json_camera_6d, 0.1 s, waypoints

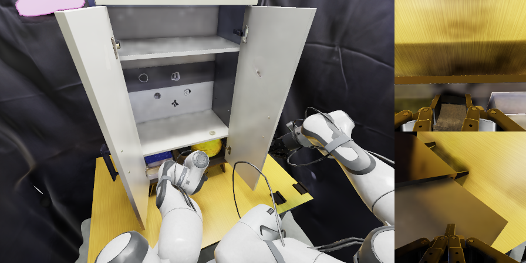R 334 105 867, -61 45 65, 59 81 -1, 0. L -62 214 1012, -22 30 93, -93 21 -29, 38. Camera 940, 0 -80 -60
{"right": {"position": [0.334, 0.105, 0.867], "rotation": [0.534, -0.378, 0.756, 0.586, 0.810, -0.009], "gripper": 0.000}, "left": {"position": [-0.062, 0.214, 1.012], "rotation": [0.283, 0.929, -0.236, -0.933, 0.211, -0.291], "gripper": 0.038}}

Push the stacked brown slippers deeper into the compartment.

{"right": {"position": [0.333, 0.104, 0.867], "rotation": [0.524, -0.387, 0.758, 0.594, 0.805, 0.001], "gripper": 0.000}, "left": {"position": [-0.064, 0.202, 1.031], "rotation": [0.268, 0.939, -0.215, -0.936, 0.201, -0.287], "gripper": 0.038}}
